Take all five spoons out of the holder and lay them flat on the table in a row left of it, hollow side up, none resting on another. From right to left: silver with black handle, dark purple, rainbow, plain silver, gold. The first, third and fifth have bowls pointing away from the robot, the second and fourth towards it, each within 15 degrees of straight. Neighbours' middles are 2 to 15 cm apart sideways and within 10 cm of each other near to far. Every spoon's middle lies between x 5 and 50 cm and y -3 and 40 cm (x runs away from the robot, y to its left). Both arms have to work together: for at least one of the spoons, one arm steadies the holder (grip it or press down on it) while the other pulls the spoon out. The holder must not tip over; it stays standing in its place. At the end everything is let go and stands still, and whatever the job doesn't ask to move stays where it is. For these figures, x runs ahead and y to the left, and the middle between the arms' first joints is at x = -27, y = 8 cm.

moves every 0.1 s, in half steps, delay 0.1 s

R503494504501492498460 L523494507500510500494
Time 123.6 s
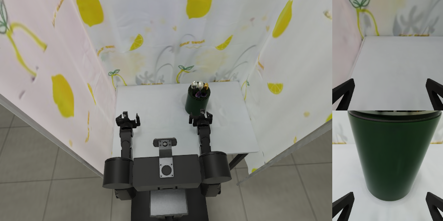C560 R553793416497537593600500504100e571803300 L438789411494535594600500506099e434804295

R504490502499486497460 L547492514498518499494
R519480507501482494460 L575480524499530502487
R521470512503478495463 L593468533501538503490
R528462516504474491480 L604464538501542503482
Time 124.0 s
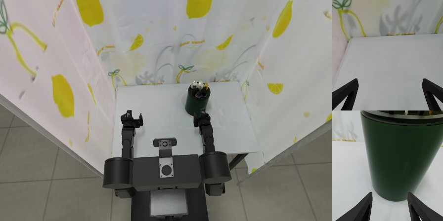C560 R553790416482538591598499520034e580800302 L452786414512535593599499488083e433803301

R528460516504468491494 L611466537501544503487
R533464519501466489500 L615472539499546502482
R538468523499466488500 L615474539498546504488
R538468523501466489500 L612476540499544506482
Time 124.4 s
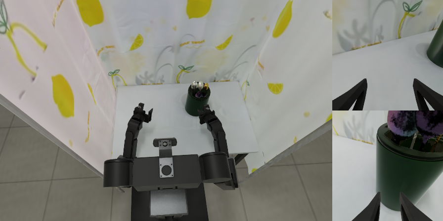C560 R554781418457536583587494548026e598792309 L475778420541534584590499456057e431801316

R538470523501468489500 L615476539498546504488
R538472523501468489500 L616478540496546503481
R532470525500464491500 L618478541496544503487
R530476526498464490500 L625476540496546503482
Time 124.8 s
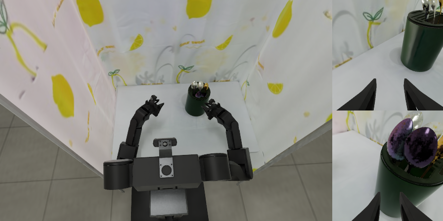C560 R558772420437537568569487571026e613779319 L498772427566535567571501429031e432794336

R531480527496466489500 L626476538496546503488
R529482523496470491500 L618478541496544504483
R530484524497474492500 L617480538496544504490
R523488521496478494500 L607494537496536504488
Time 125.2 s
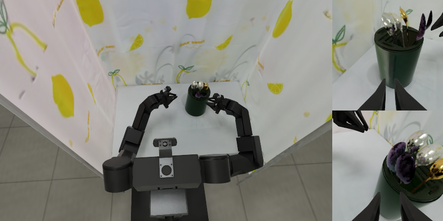C560 R562765422423541549546482587026e621766331 L521765433584535541543502410006e439782356

R521490521496482494500 L595506534494526504494
R517494515497486496500 L571524524491512504500e529446550
R515496514496490498500 L554532518493504505500e519460534
R511504510495496497500 L527524509497504505500
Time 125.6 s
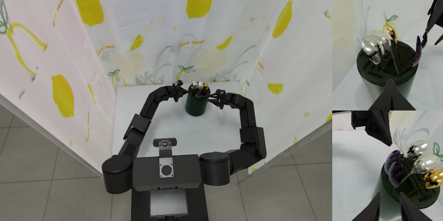C560 R564762424418542539534481592026e623759338 L537765437589535530532500405000e445772368

R508506511 L510512507
R505508503 L507502504
R504508502 L509500500
R504506502 L509500500
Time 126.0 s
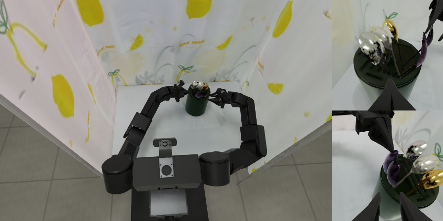C560 R564762425418543538533481592026e623757339 L537767438588536530532499405000e446770369

R504506502 L507500499
R504504502
hold
hold
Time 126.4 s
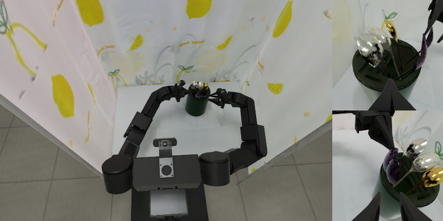C560 R565763425419544538534482592026e623757339 L538767438588536529532499405000e446769370

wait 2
R488506510504498497505 L508504502
R478514518505496494505 L514510503
R467514522504498496500 L516514504
R460514518504496500500 L512516504
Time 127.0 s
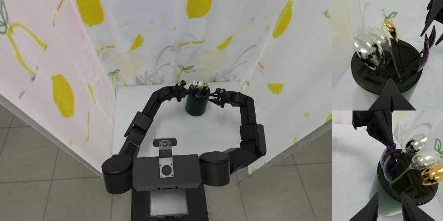C560 R563765428421547539532479592030e621758341 L540768439588536529532499405000e447769370

R467512513 L504516502e489490508
R471508513 L500514500e483490507
R476506513 L493514501
R477504511e491504509 L479514512
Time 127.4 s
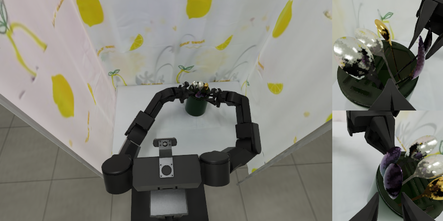C560 R559768429421548538531478593030e618761344 L544769437589535527529499404000e448767371

R485500508e496500507 L479512510
R491504500 L483510507
R494504499 L482510509
R494504499 L482510509
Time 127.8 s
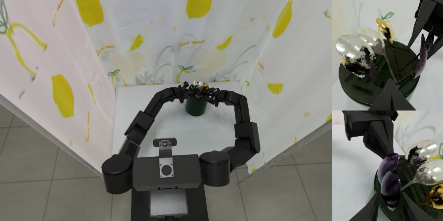C560 R557767431420546538531478592030e617761345 L544770437589535528530499405000e448767371

R494504499 L483510507
R494504499 L486510506
R496504500 L488510505
R496502498 L489508504
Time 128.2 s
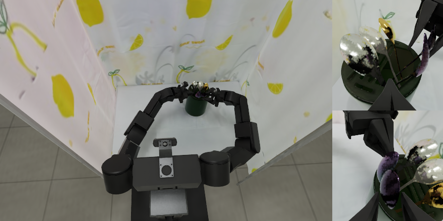C560 R557768431420546538531478592030e617761345 L543770438589535528530499405000e447767371

R496502498 L492508503
R496500498 L495506502
R496500500 L497506501
R496500500 L497506501
R496500498 L497506501
L497506501
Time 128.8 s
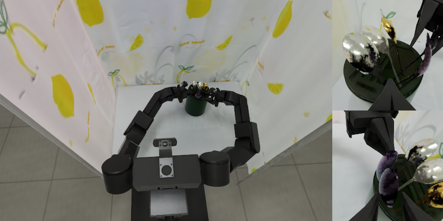C560 R557768431420546538531478592030e617761345 L542770438589535529531500405000e447767371

L497506501
L497506501
R496502503 L497506501
R491504504 L497506501
R492504503501500498482 L497506501
R497502501500500500482 L497506501
R502500501500502500491 L497506501
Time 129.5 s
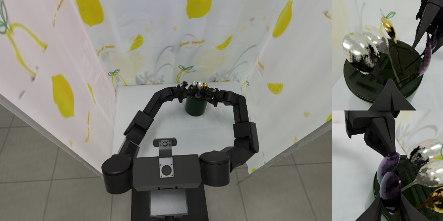C560 R556768431420546538531478592011e616762346 L542770438589535529531500405000e447767371

L497506501
L497506501
L497506501
L497506501
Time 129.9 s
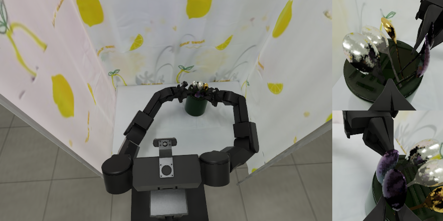C560 R556768431420546539532478592011e616762346 L542770438589535529531500405000e447767371

L497506501
L497506501
L497506501
L497506501
R500500500500500500496 L497506501
L497506501
L497506501
L497506501
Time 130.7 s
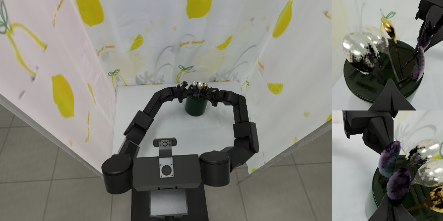C560 R556768431420546539532478592004e616762346 L542770438589535529531500405000e447767371

L497506501
L497506501
R500500500500500500496 L497506501
L497506501
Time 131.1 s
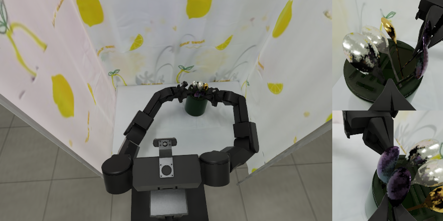C560 R556768431420546539532478592004e616762346 L542770438589535529531500405000e447767371

L497506501
L497506501
L497506501
R497482510491498500498 L497506501
R495464520482498500498 L497506501
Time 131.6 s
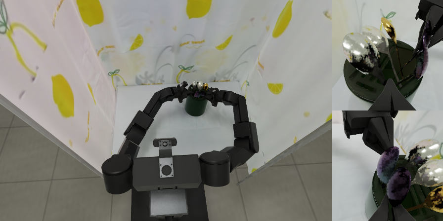C560 R554768431419546536531481593004e617760347 L542770438589535529531500405000e446767371

R505438518489498504498 L497506501
R521422506498502508498 L497506501e486490506
R531428486507500517498 L497506501e485488508
R529426470517494524498 L496508498
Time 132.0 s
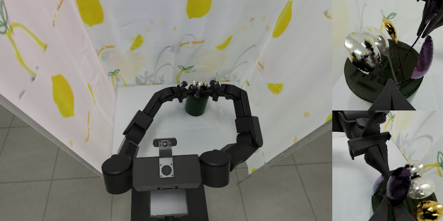C560 R556754432415541534531486594004e619754349 L541770439589535529531499405000e446766372

R533428465522494533498 L504506497
R543444463521496535498 L504506497
R546462471518498536498 L504506497
R546466476517496538498 L504506497
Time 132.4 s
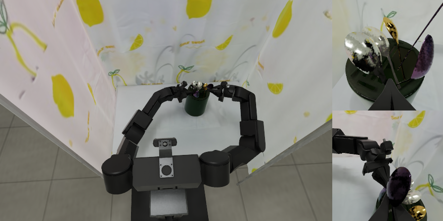C560 R562740424406512532529478593004e621756344 L541770439589536529531500405000e445765373

R545442486513496538498 L504504497e490488506
R542426492507496539498 L504504497e487488507
R507412499509500518498 L502508496
R476404508507502499498 L504506496
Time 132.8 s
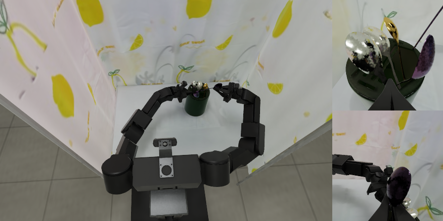C560 R567728422406488531533480592004e621757343 L541770439589536529531500405000e444764373

R420422498515494487498e499462538 L501486494498498499500
R382462495521492481498e473494549 L498468490
R369512493522488478500 L475470470492484489514
R364538495526486475500 L458476450488472479507
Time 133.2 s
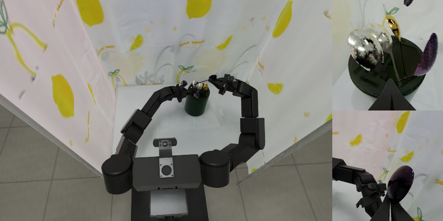C560 R550721424404498529528465589002e617755350 L537770440584541535540497408002e441768369

R388552496532484471500 L450480417486468469506e453602405
R413562495538484468500 L443476412486462469500e466596394
R435568501539488470500 L441458408489462468506
R441576502541488471500e449536513 L442456411488460465506
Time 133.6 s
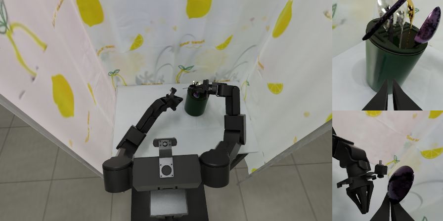C560 R531741425405523522504439579001e603764359 L521774427575537555565476428008e435786349

R440576495540486473500 L439460412490460466508
R446606482544484452500 L434466413489460468506
R440624472537482449500 L435466414487460467508
R440626481536484451500e525470504 L437466420487458467505
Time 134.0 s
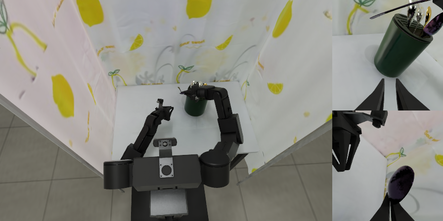C560 R520758427411538526481419556001e601765360 L504777412558536573580457458018e436799326

R440622481533484456500e506480510 L452462429491464469506
R447624485532486453500 L464460437494472472500
R444614488535486457500 L470464456496478476500
R439614488535486457500 L478468467499482479500
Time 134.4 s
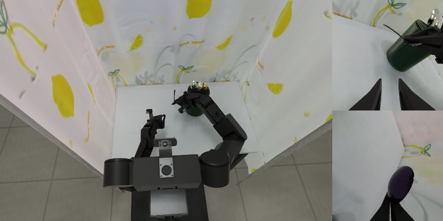C560 R511782428426558534450419531001e600762363 L493777400544538582581444482023e441804310

R430614483531484460500 L493470483503490486500
R429612485530484461500 L506470492504498488500e497498510
R452606489519490471500 L506472501504498491500e490496520
R473600496507494481500 L516468499508504493500
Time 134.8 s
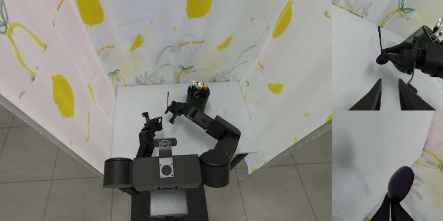C560 R498802426438566542429430506001e593764367 L490777398539539583580441489023e442804306

R496580504504500488500 L513468500508504493500
R504574497496502494500 L512470499508502493500
R504548496 L509478500504500496500
R504526497 L508488497e495498511
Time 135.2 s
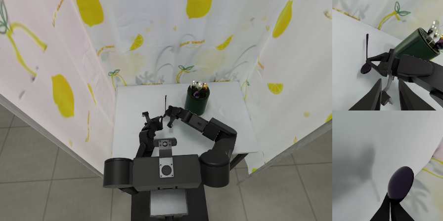C560 R498812426441568543426433504001e589767367 L491774398541536584579440487023e441804307

R500510500 L504492500e492498507
R498510499 L502496501
R498510499
R498510499
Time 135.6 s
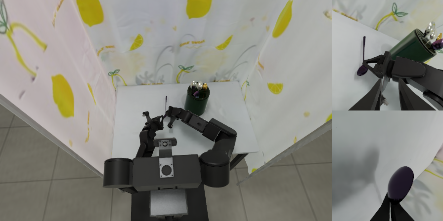C560 R498813427441568543426433505001e589767367 L492773398541535584578439486023e441804308

R498508499
R499506497
R501504498
R501504498
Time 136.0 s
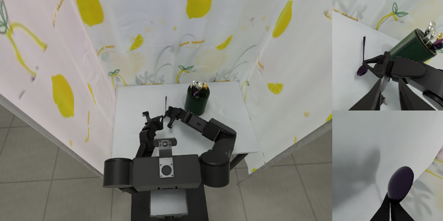C560 R497813427441568543426433505001e589767367 L492773398541535584578439487023e441804308

hold
hold
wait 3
R501508498500492500500
R504516497500484500500
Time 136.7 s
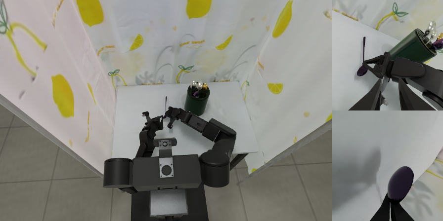C560 R496814426439568542426432502001e589767367 L492773398541535584578439487023e441804308

R513522500499484497500
R519516507500488496500
R524506514502494496500
R523498521504498497500
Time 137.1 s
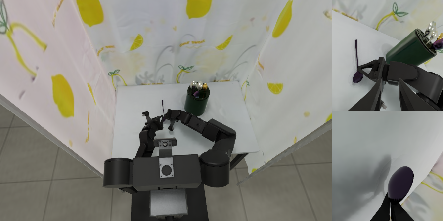C560 R495819423435568533427432495001e589767367 L492773398541535584578439487023e441804308

R522494518504500497514
R519494516504502497512
R517492515504502497509
R518492513
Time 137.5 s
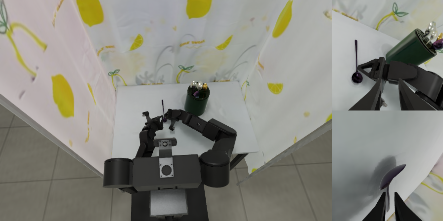C560 R496819423435568533427432494012e589766367 L492773398541535584578439487023e441804308

R516492512
R516492512
R525478504
R532466494
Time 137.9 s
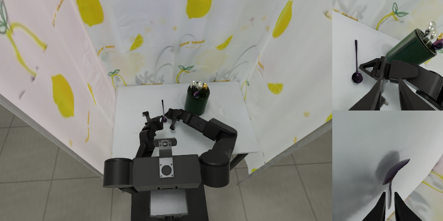C560 R499819425437569535425434495012e592765366 L492773398541535584578439487023e441804308

R536450486497508519500
R525438486497518538500
R527442487495528551506
R528462476489530557506
